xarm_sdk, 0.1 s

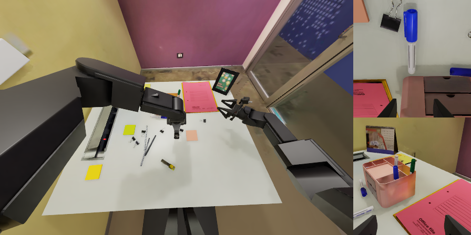R 568 -230 199, 57 82 -7, 82 -57 0, 60. L 503 30 126, 35 0 -94, -1 100 0, 32. Base. Camera 219 26 661, 50 1 -87, 0 -100 0
right.set_servo_cartesian([568.3, -230.4, 198.5, -178.8, -85.9, 54.0])
right.set_gripper_position(506)
left.set_servo_cartesian([502.8, 29.6, 126.5, 180.0, 20.4, -179.4])
left.set_gripper_position(275)
base.move(0.0, 0.0, 0.0)

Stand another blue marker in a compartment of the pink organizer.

right.set_servo_cartesian([568.1, -230.2, 198.3, -178.8, -85.9, 54.0])
right.set_gripper_position(512)
left.set_servo_cartesian([489.7, 30.2, 108.6, 180.3, 20.5, -182.3])
left.set_gripper_position(278)
